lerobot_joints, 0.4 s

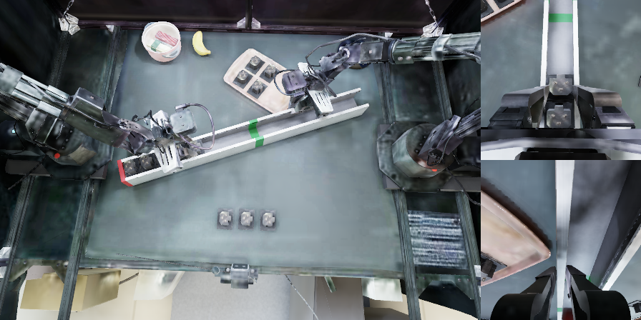R joints -33 0 41 42 37 -86, 117 -129 61, -18 46 -87, -93 -36 0, 8. L joints -14 -11 54 49 25 -76, -12 140 79, 20 -53 -82, -94 -35 0, 31. Camera -270 -1 813, 30 2 -96, 4 -100 -1
{"right_j1.pos": -33.4, "right_j2.pos": 0.4, "right_j3.pos": 41.3, "right_j4.pos": 42.4, "right_j5.pos": 36.7, "right_j6.pos": -86.3, "right_grip.pos": 13, "left_j1.pos": -13.5, "left_j2.pos": -10.6, "left_j3.pos": 53.9, "left_j4.pos": 49.0, "left_j5.pos": 24.8, "left_j6.pos": -76.0, "left_grip.pos": 51}

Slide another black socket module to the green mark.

{"right_j1.pos": -33.4, "right_j2.pos": 0.4, "right_j3.pos": 41.3, "right_j4.pos": 42.4, "right_j5.pos": 36.7, "right_j6.pos": -86.3, "right_grip.pos": 0, "left_j1.pos": -5.6, "left_j2.pos": -0.7, "left_j3.pos": 42.2, "left_j4.pos": 42.1, "left_j5.pos": 22.0, "left_j6.pos": -62.8, "left_grip.pos": 38}
